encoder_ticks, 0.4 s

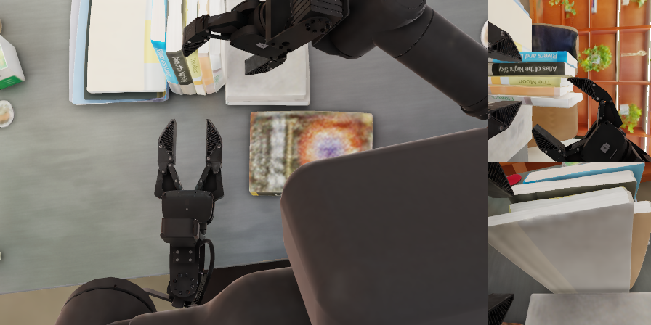R joints -40 -21 49 -102 -145 25 -76, 380 110 172, 1 58 -82, -15 -81 -57, 108. L joints 55 20 -14 -125 -2 -22 18, 281 157 169, 99 -12 -7, -12 -99 0, 52. Camera 97 94 893, 16 -2 -99, -12 -99 0
1592,1813,2611,893,400,2328,1184,108,2674,2280,1883,627,2026,1796,2251,52

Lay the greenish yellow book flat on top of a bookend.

1579,1790,2650,907,408,2327,1224,108,2627,2294,1868,637,2045,1818,2262,47
